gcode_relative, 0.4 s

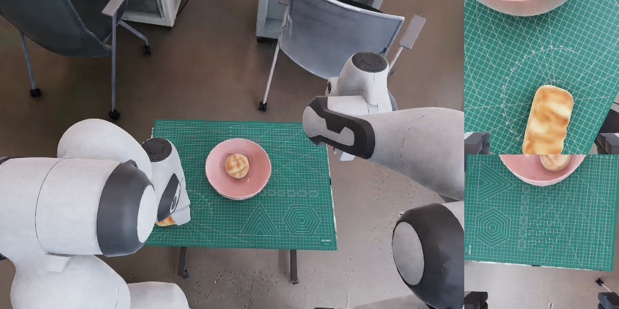R 476 -205 271, 0 0 -100, 100 10 0, 77. L 334 223 128, 0 0 -100, -90 -44 0, 78. Camera -40 42 1120, 46 2 -89, 5 -100 0

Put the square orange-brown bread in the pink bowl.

T1 G91 G1 X0.0 Y0.0 Z0.0 A0.0 B0.0 C0.0 S78.0
T2 G91 G1 X-7.4 Y7.9 Z-1.3 A0.1 B0.0 C-8.2 S78.0
